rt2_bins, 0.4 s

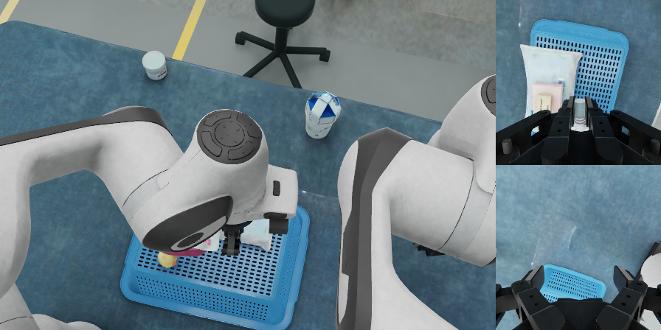R 322 -256 301, 0 0 -100, -93 -36 0, 82. L 260 8 226, 0 1 -100, -98 -19 -1, 12. Camera 18 -76 1033, 40 10 -91, 24 -97 0

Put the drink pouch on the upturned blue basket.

0 128 128 128 128 128 127 9 105 100 123 128 127 107 254
